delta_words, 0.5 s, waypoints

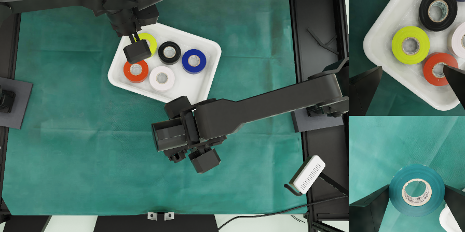R 63 712 54, -11 99 -6, -46 0 89, 66. L -85 706 332, 11 99 4, 38 -1 -92, 85. Camera 794, 4 99 16, 100 -4 0

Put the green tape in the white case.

R left 7 up 62 away 56 cw 2 close 11 L left 83 up 67 near 35 tipaway 0 open 1
